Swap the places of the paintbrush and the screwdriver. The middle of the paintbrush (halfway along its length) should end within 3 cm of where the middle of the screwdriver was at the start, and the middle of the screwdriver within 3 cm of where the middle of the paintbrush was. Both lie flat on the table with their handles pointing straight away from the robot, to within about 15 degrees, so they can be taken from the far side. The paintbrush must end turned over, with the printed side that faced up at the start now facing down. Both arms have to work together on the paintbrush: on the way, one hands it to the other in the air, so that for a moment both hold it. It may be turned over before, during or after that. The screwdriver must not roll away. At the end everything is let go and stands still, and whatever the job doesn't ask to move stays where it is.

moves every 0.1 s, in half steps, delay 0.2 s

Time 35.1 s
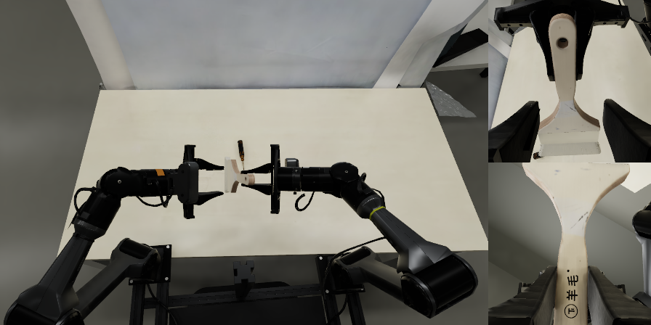C563 R503665320404525512502548412023 L492660317586545525500548412053

hold
hold
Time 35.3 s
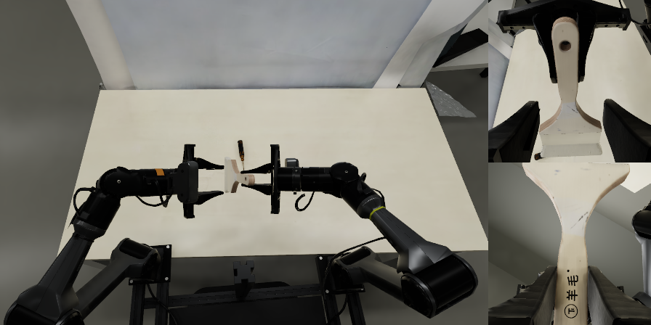C563 R503665320404525512502548412023 L492659317586544525500548412053

hold
hold
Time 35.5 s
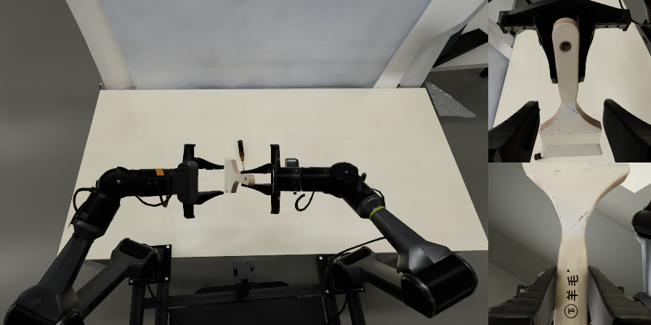C563 R503665320404525512502548412023 L492659317586544525500548412053

hold
L515522513
L526540523499500498500
L526544528
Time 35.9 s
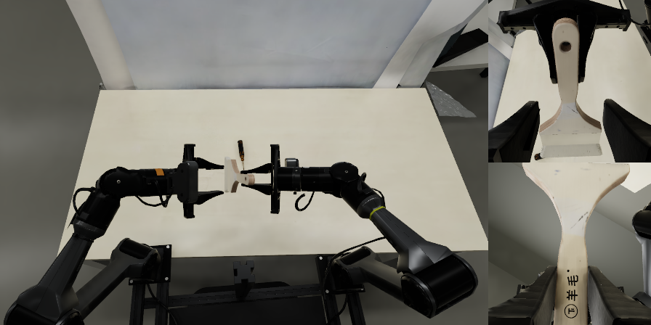C563 R503665320404525512502548412023 L492659317586544525500548412053

L527548532
L528542529496496502500
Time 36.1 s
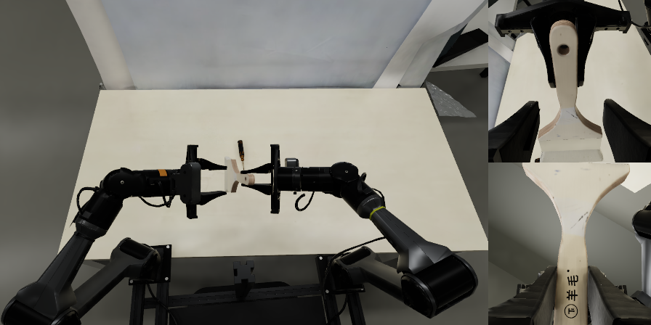C563 R503664320404525512502548412023 L494661318587543524500549413053

L527538525
L522534521
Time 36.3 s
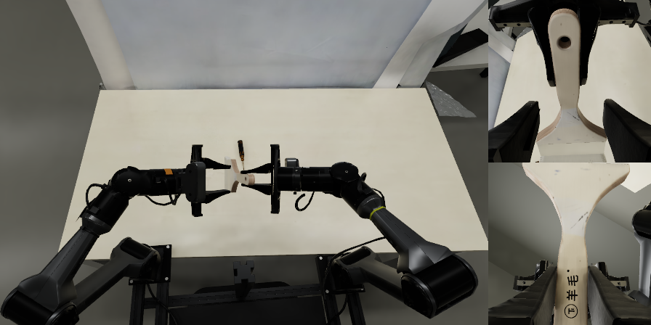C563 R503664320404525512502548413023 L496664320587542524501549413053

L515530515
L513526514497498503491
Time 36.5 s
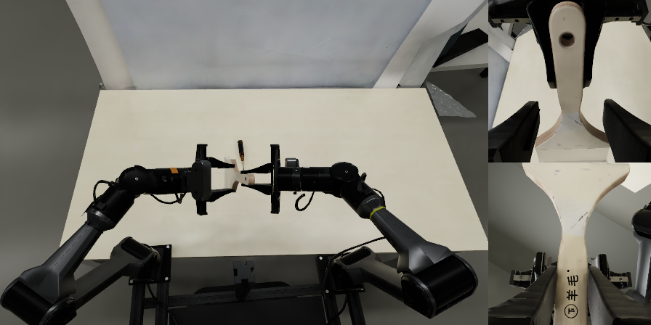C563 R503664320404525512502548413023 L499665321587542525501549413053

L512526512497498503491
L514526511497498503495
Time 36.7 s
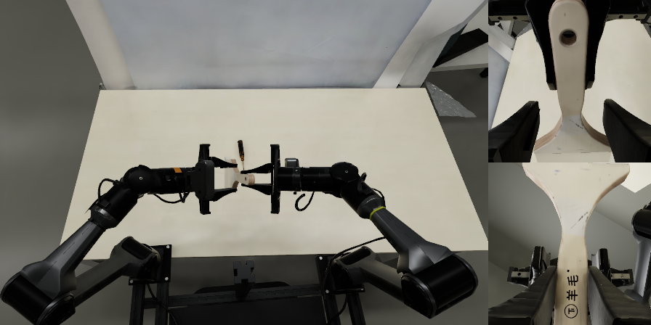C563 R503664320404525512502548413023 L500666322587542525502549413051

L514526511
L511524510499500503493
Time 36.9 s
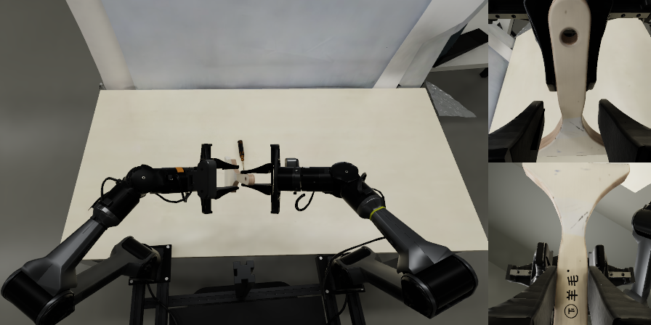C563 R503664320404525512502548413023 L501667322587542525502548412045

L509524511499500503493
L506522508
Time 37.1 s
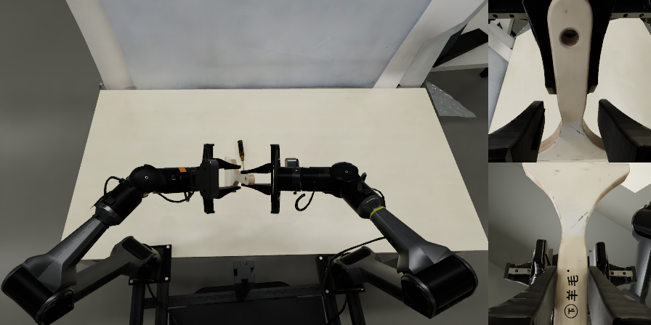C563 R503664320404525512502548413023 L502668323587542525502548412043

L503520507
L501518506
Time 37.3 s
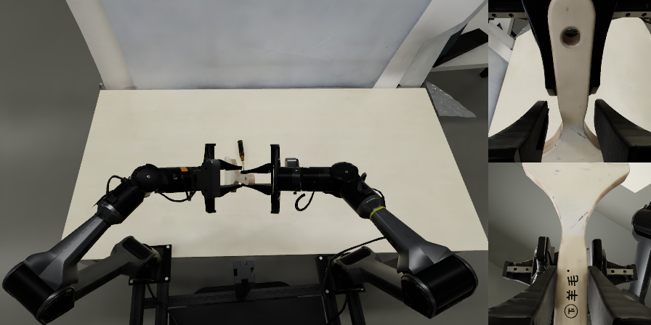C563 R503664320404525512502548413023 L503668323587542525502548413038

L500518504
L500518504497498503462
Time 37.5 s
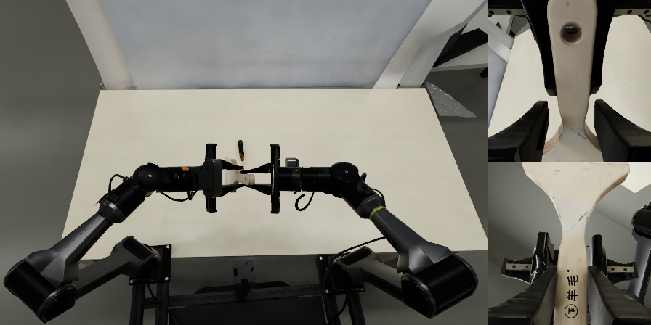C563 R503664320404525512502548413023 L503669324587542525502548412038

L500518504497498503462
L500514504497498503477
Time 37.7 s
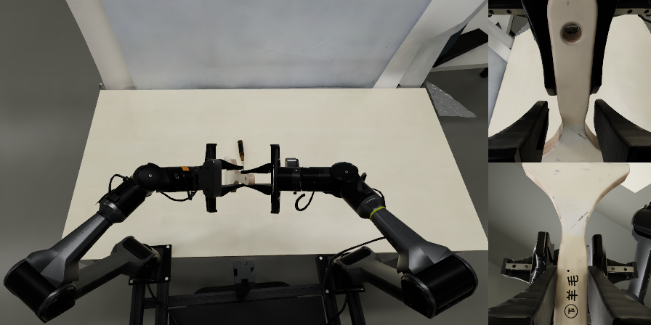C563 R504664320404525512502548413023 L503669324587542525501548412030

L500510504499498503478
L499508503498498501478
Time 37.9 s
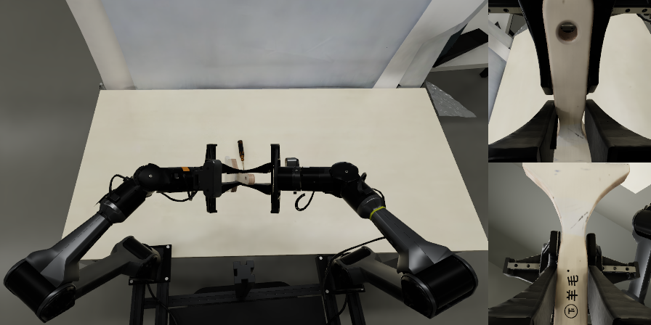C563 R504664320404525512502549413023 L503670323587542524501548412022

L499506503
L499506503
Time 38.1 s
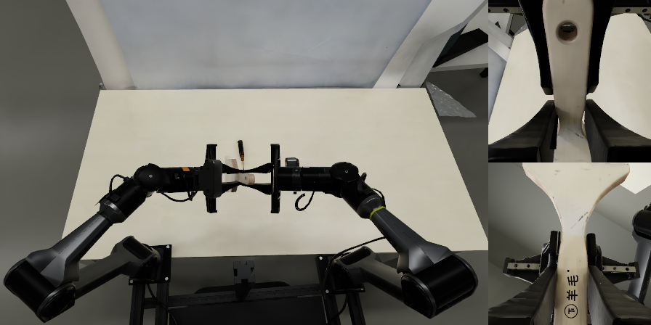C563 R504665320404525512502549413023 L503670324587542525502548412022

L499506503
L499504503
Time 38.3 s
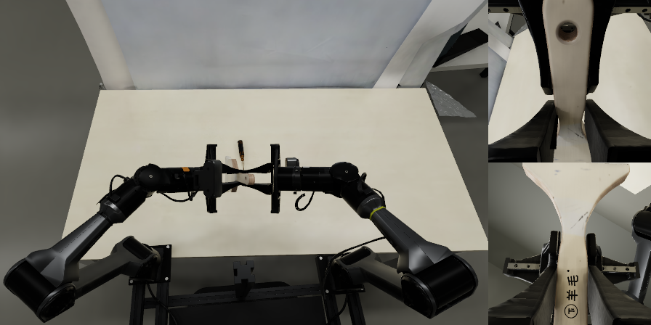C563 R504665320404525512502549413023 L503670323587542525502548412022

L499504503
L498504501
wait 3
R501498497499500503532
R504496498499500503532
R511496500501500502524
R517502503499502498505 L502486499
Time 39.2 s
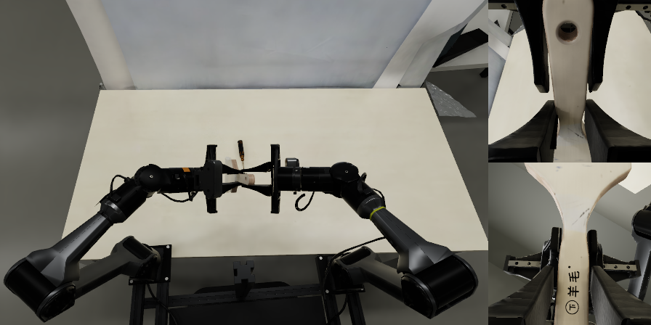C563 R503664320404524512502548413039 L503672324587544524502546411022

R526504510498506496500 L497478497502498499490
R531508515498508496500 L489476496497496499490
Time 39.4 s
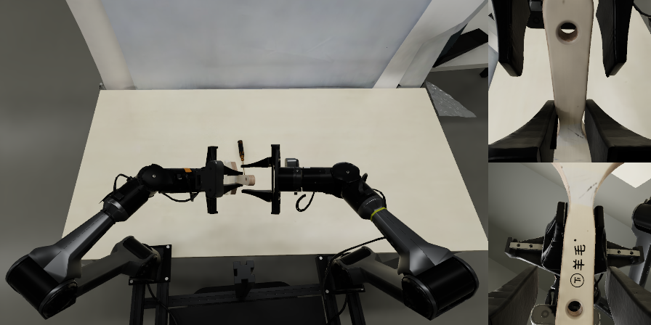C563 R504663319403522511502549413053 L503674324586545524501544410022

R532510517499508494500 L475476494488488503490
R530512517498508495500 L463474490482482504490
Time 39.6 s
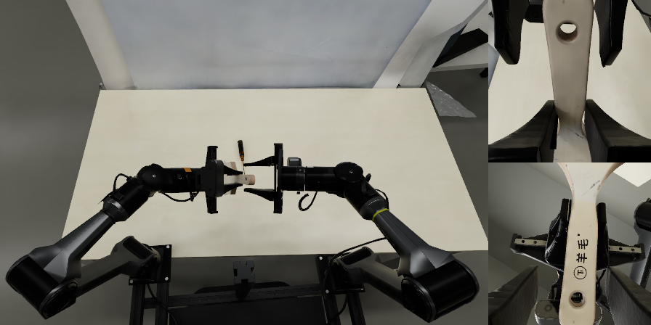C563 R505662319403522512500549413053 L503674324585546525502544410022

R529514520498510495500 L457492497475476507490
R527514521498510495500 L456510504470474511490
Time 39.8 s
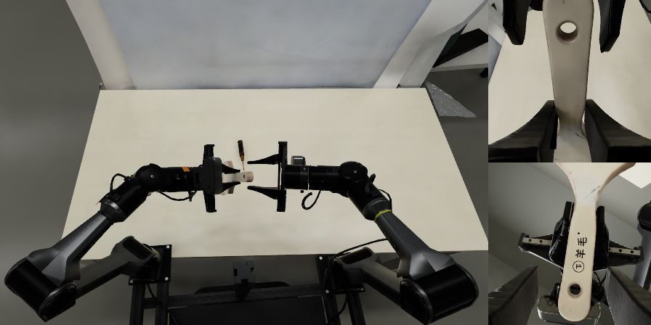C563 R508661321403522514499549413053 L501673325583548527506540409022

R525516522498512495500 L459528516469472514490
R525516522498510495500 L460538524470470516490
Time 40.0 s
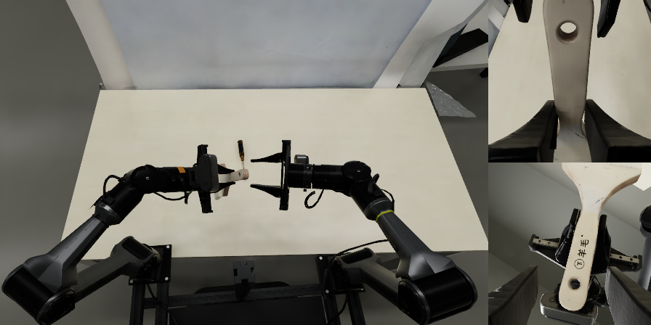C563 R509661322404522516497550413053 L497673325580553529512533406022

R525516522496510495500 L465546529470470516490
R524516520496510495500 L466548531470470516490
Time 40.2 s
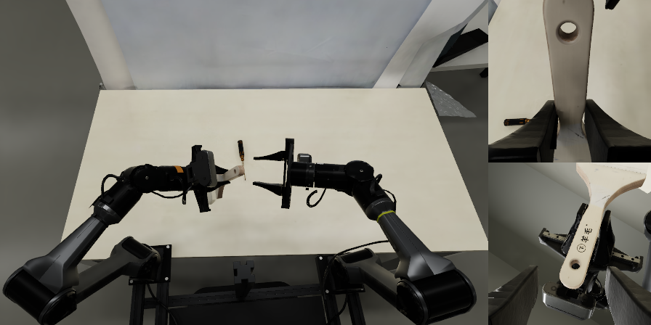C563 R511660323404522518495550413053 L493676326575559531519525405022

R522516521496510495500 L466552533468468517490
R522518519496510495500 L466552531469468518490
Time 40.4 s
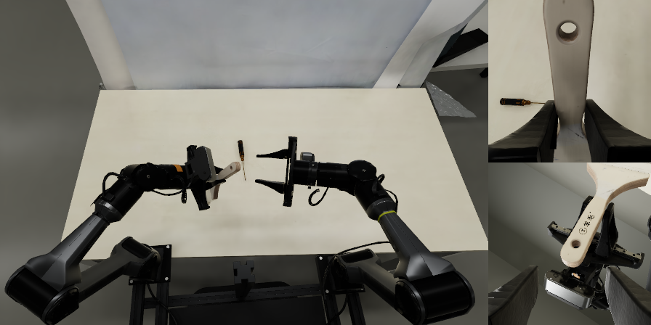C563 R513660325404522520493550414053 L490680329569565532527518405022

R521518517498510495500 L466550531471468518490
R519518518498510495500 L464550532471468518490
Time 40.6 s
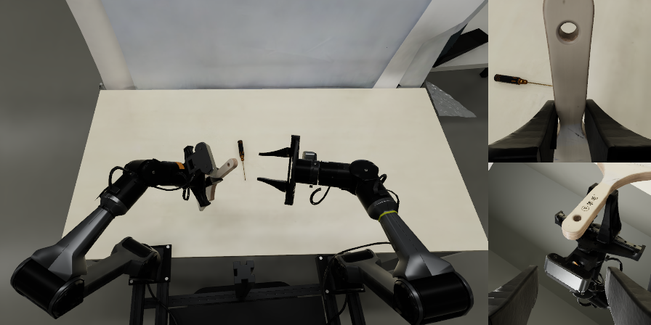C563 R514660326405521522491550414053 L487685332562572532536510407022

R518518516496508495500 L465550533471468518490
R517518514496508495500 L465550533471468518490
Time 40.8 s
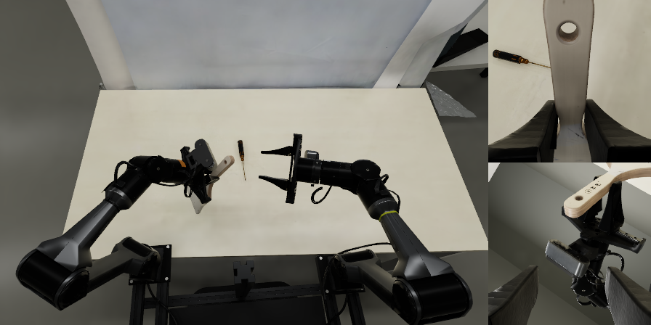C563 R515660327405521524490550414053 L484690334555577531544504410022

R515518513496508495500 L466550533471468518490
R514518511496506495500 L466550531471468518490
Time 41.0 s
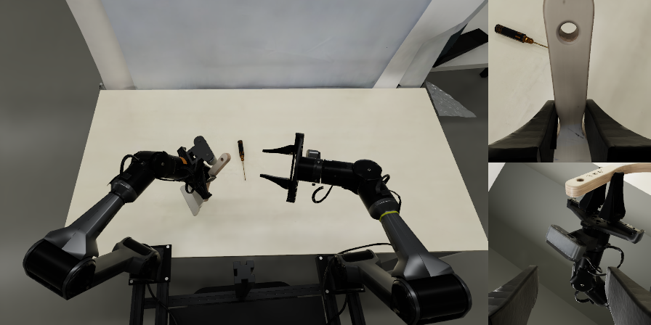C563 R516660328406521525488550414053 L481695337548583529553499415022

R510520509496506495500 L464550532471468518490
R510518507496504495500 L464552532471468518490
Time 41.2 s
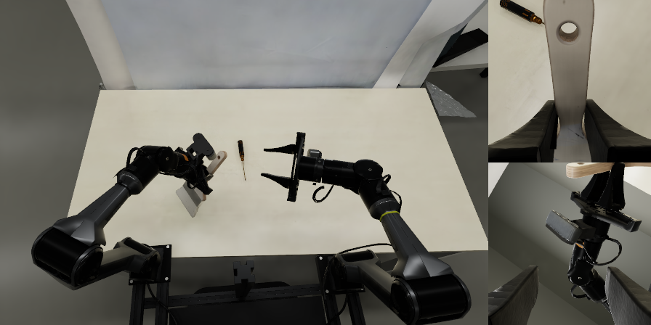C563 R516660329406521526487550414053 L479700340541587526561495421022

R509520505496504495500 L464552532471468518490
R509518505496504495500 L464550532471466518490
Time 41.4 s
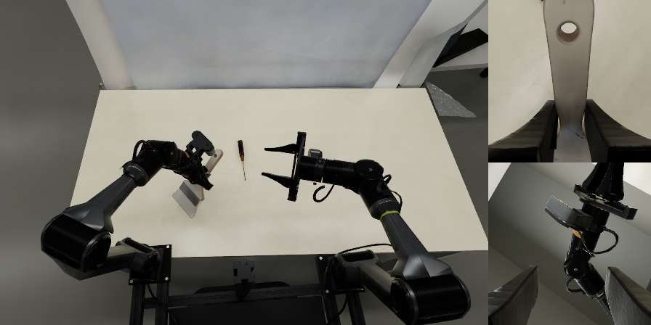C563 R517660329406521527487550414053 L476705343534591522569491428022

R507518506496504495500 L464554532469466518490
R506516504498504495500 L463558530470466520490
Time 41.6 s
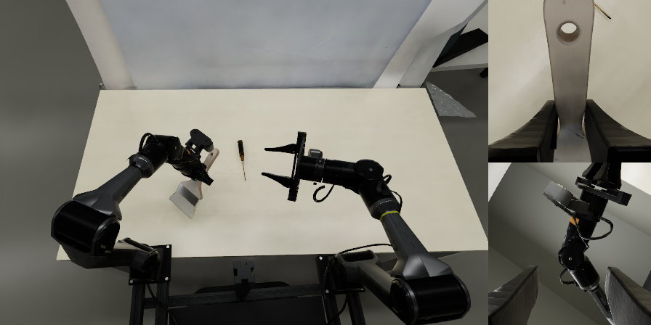C563 R517660329406521527487550414053 L473710346528595517576489436022

R504512505 L464564527470468520490
R504508505 L466568526471468519490
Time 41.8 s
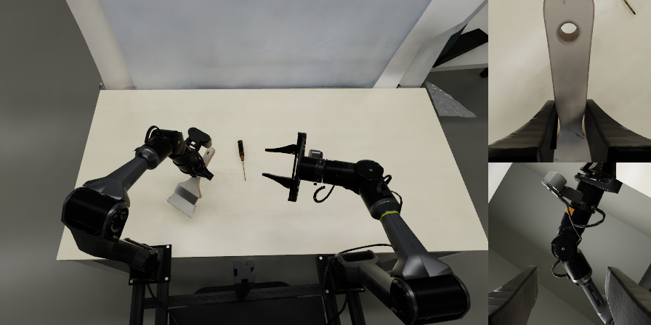C563 R517661329406522527487549414053 L470715349521597511583488445022

R502502505 L476546515480480513490
L481542511482480513490
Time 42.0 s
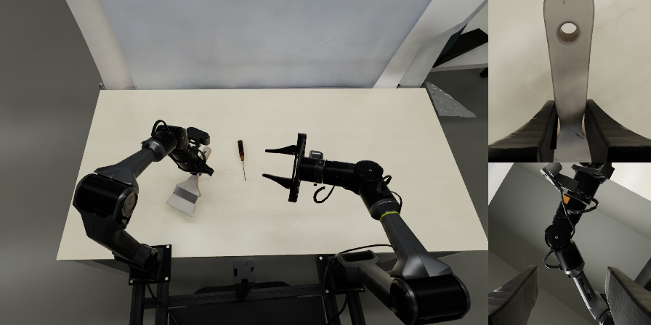C563 R518662329407524527487549414053 L467721352515599505589489455022

L483540512482478513490
L485534511483480512490
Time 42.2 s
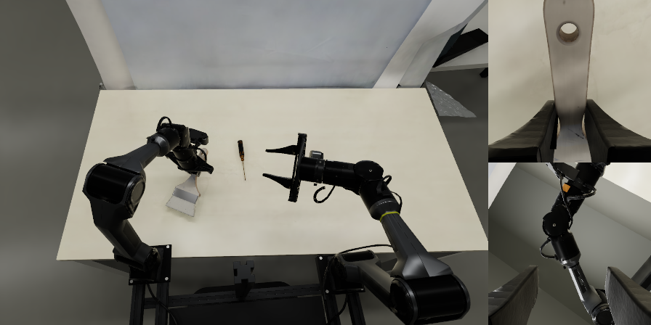C563 R518662330407524528487549414053 L465726353511599500592490462022

L485532507483478512490
L486526504485478511490
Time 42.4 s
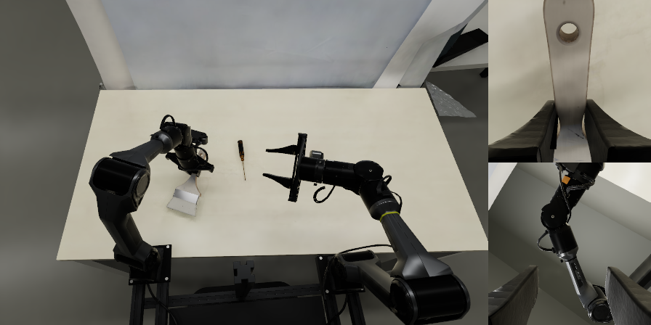C563 R518662330407524528487549414053 L464730354508600496595491469022

L488524503484478509490
L492516501488484508490
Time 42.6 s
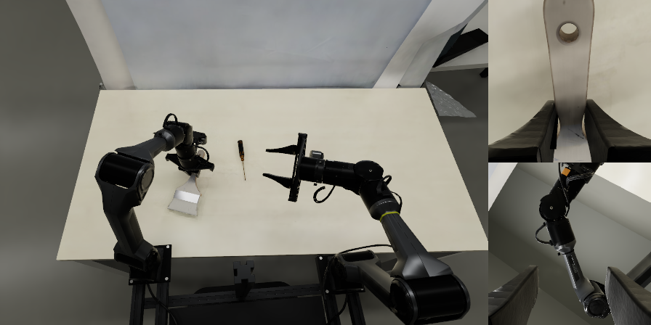C563 R518662330407524528486549414053 L463733355506600492597493475022

L494512501490484507490
L496512500490482507490
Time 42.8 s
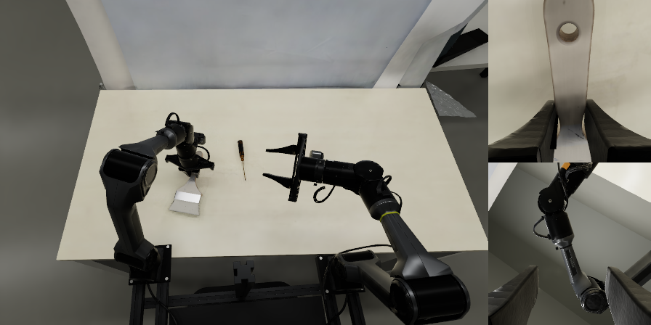C563 R518662330407524528486549414053 L462735356504599489598494481022

L496512500490478507490
L497508499492484506490
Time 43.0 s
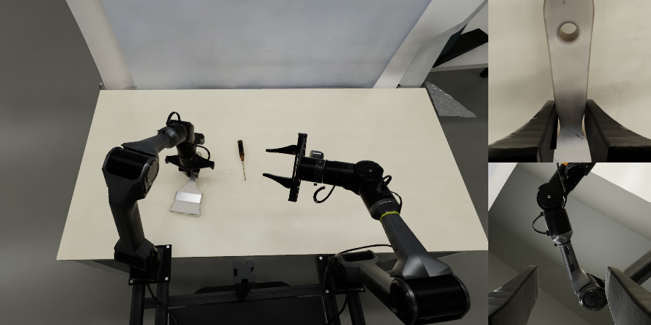C563 R518662330407524528486549414053 L462736356503599486599496486022

L497508499490480507490
L499508498488476508490
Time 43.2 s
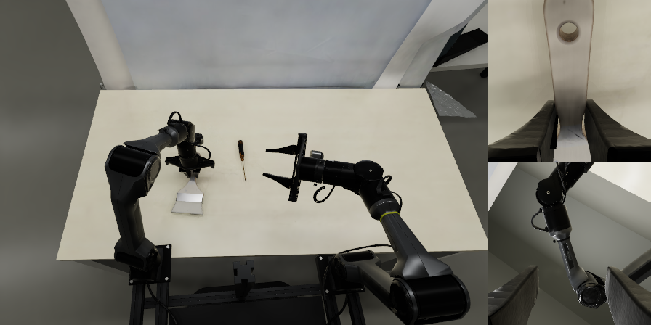C563 R518662330407524528487549414053 L462738356502599484600497492022

L498506496490478507490
L498502496492482506490
